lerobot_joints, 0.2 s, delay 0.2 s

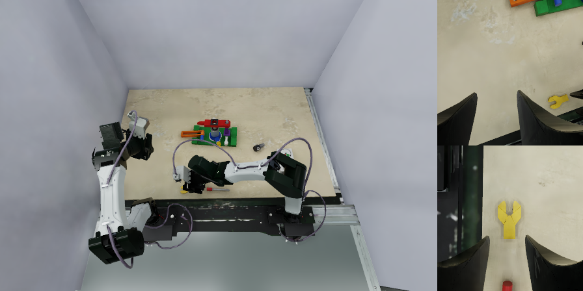R joints 70 108 62 0 -17 -16, 123 141 57, -4 74 -67, 100 4 -1, 41. L joints 14 53 57 -53 24 25, 239 305 217, 68 -25 -69, -34 -94 0, 47. Camera -163 8 966, 48 0 -88, -1 -100 -1
{"right_j1.pos": 70.2, "right_j2.pos": 107.9, "right_j3.pos": 62.4, "right_j4.pos": 0.4, "right_j5.pos": -16.6, "right_j6.pos": -15.6, "right_grip.pos": 47, "left_j1.pos": 13.6, "left_j2.pos": 52.7, "left_j3.pos": 56.8, "left_j4.pos": -52.8, "left_j5.pos": 23.8, "left_j6.pos": 24.5, "left_grip.pos": 54}

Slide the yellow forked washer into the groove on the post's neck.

{"right_j1.pos": 70.7, "right_j2.pos": 108.9, "right_j3.pos": 62.2, "right_j4.pos": 2.1, "right_j5.pos": -15.0, "right_j6.pos": -15.2, "right_grip.pos": 47, "left_j1.pos": 13.6, "left_j2.pos": 52.7, "left_j3.pos": 56.8, "left_j4.pos": -52.8, "left_j5.pos": 23.8, "left_j6.pos": 24.5, "left_grip.pos": 53}
